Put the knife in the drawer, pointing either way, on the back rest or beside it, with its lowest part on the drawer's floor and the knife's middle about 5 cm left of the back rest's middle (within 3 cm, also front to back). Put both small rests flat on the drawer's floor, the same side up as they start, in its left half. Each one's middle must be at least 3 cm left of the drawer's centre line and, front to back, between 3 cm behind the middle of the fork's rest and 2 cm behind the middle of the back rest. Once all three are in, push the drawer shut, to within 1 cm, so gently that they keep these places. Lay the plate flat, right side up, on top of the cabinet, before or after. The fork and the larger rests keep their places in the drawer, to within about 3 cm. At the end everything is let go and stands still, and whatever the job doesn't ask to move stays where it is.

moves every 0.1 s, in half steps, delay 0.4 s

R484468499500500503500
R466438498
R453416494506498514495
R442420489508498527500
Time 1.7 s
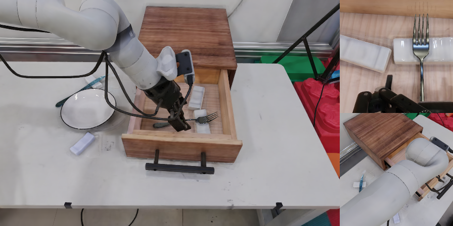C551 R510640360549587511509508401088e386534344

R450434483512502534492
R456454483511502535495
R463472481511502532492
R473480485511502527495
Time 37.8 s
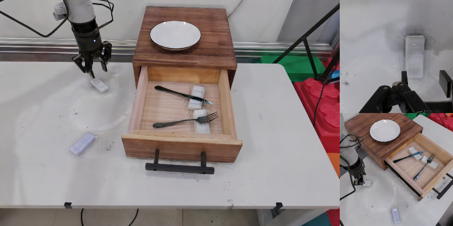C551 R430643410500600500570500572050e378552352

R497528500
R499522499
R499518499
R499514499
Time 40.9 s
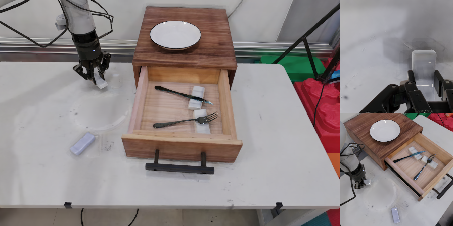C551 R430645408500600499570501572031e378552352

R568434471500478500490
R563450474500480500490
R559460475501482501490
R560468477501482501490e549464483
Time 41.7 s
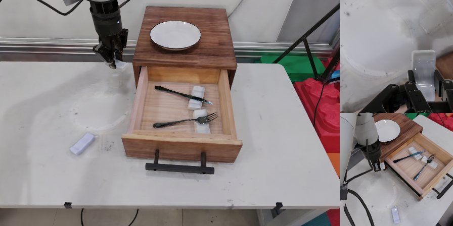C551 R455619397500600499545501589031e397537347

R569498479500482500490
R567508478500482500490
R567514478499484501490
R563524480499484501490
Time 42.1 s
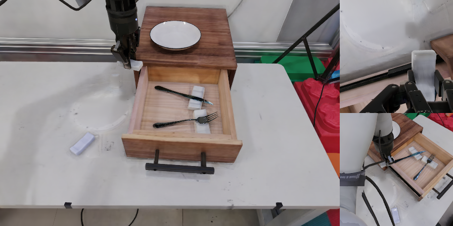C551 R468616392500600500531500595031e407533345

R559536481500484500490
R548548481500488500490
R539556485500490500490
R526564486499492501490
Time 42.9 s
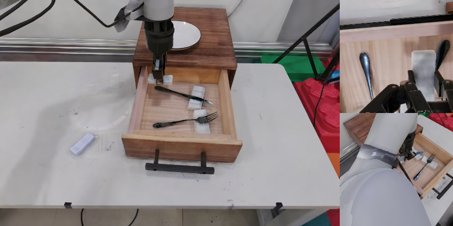C551 R490630385501600500508500600031e421535345

R497544497500496500490
R499528499
R499520499
R499520501
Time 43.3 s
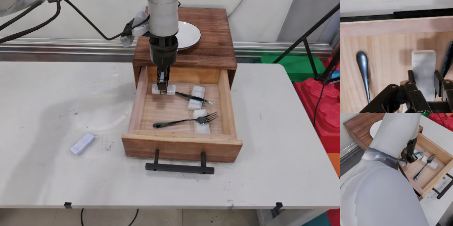C551 R491637384500600500507500600031e422538347

R497522500
R497518500
R497516500
R499514501
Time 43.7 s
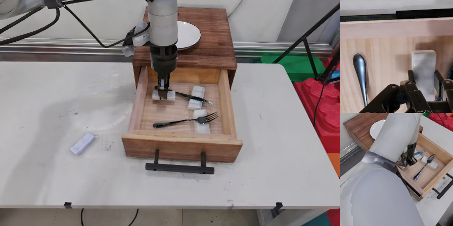C551 R491642384501600500506500600031e421540348

R497514500
R497514500
R497510500
R499506501
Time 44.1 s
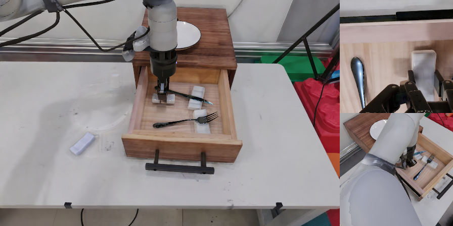C551 R491646384500600500506500600031e420541349

hold
hold
hold
R500500500500500500514
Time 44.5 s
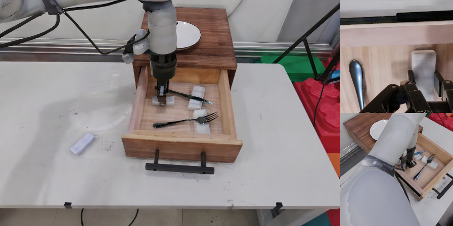C551 R491647383500600500506500600031e420542349

R500500500500500500509
R500500500500500500507
hold
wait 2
R499472499
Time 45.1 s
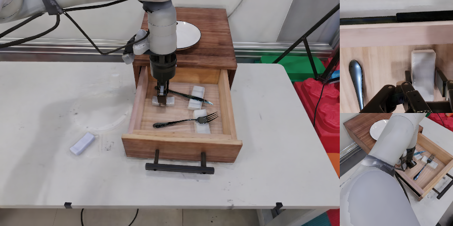C551 R491648384500600500506500600040e420542349

R496444499
R488412492501494499500
R480396484501490499500
R461408474501482501500
R449426469501476501500
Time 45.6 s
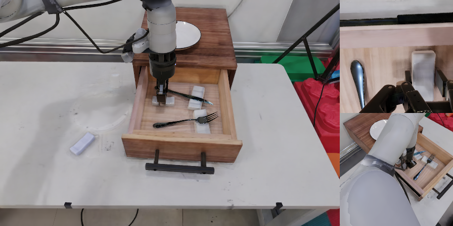C551 R490643383500600499506501600040e419539348

R444456464500476500500
R442470465501476499500
R439486465501476499505
R441490464501474499505e426484483
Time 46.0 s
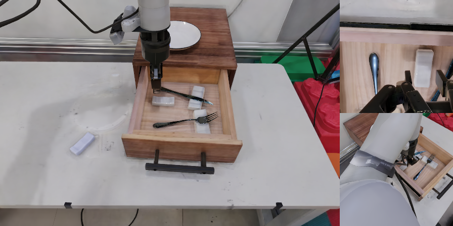C551 R483626378499600500493500600040e413530343

R441498464500472500505e427488484
R442500465500474500500
R442504465501474499500
R442506465501474499500
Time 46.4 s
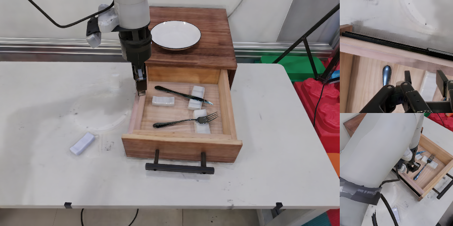C551 R470623370500600500472500596044e398524338

R441510467499474499500
R441512467500474500500
R442518465500472500505
R444518466501474499505
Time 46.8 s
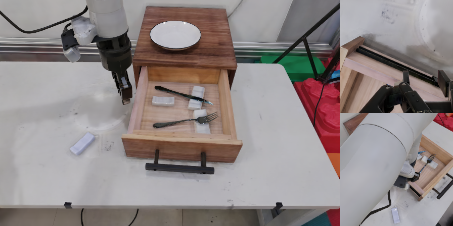C551 R460624363500600500455500590046e387522334

R444522469501474499505
R444524469501474499500
R447528469500474500500e443514482
R448530471500474500500e446516485
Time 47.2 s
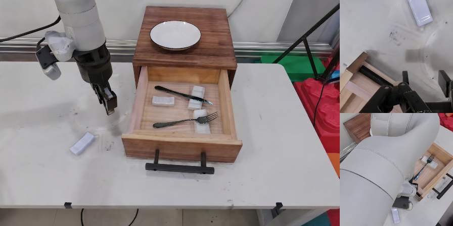C551 R447629355500600500436500577050e373521329

R470520483500486500500
R475518485500490500500
R475522485501488499500
R470524483500488500500
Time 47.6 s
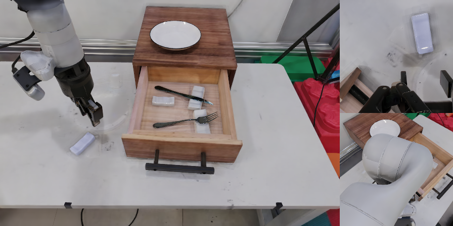C551 R437634350500600500424500565052e364522325

R481514491500492500500
R491514495
R493518496500496500500
R493518496
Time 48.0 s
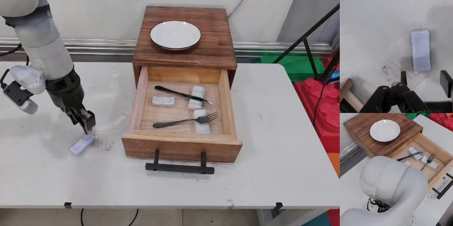C551 R432639347500600500419500559052e359524323

R494516495
R496514496
R494512497499498499500
R494512497
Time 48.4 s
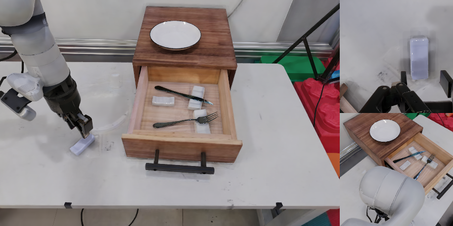C551 R430642346500600500417500556052e357525323

R496512496
R497508497
R499504499
hold
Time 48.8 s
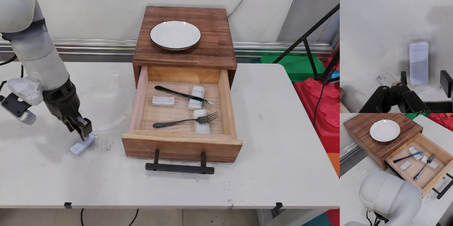C551 R429644346500600500417500556052e356526323

hold
hold
R500514497501498501500
R501530496
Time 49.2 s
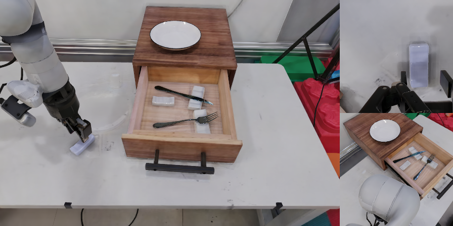C551 R429645345500600500417501556052e355527324

R501534496
R500530497
R499526499
R499522499
R500514500
R501512499
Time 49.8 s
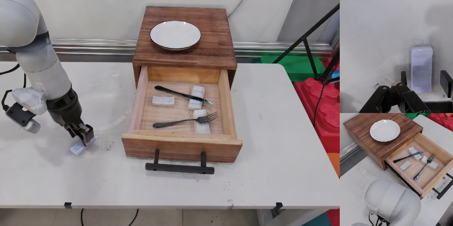C551 R429651345500600501416500555052e356528326

R500512500
R499514499
R499508499
R500504497500500500460
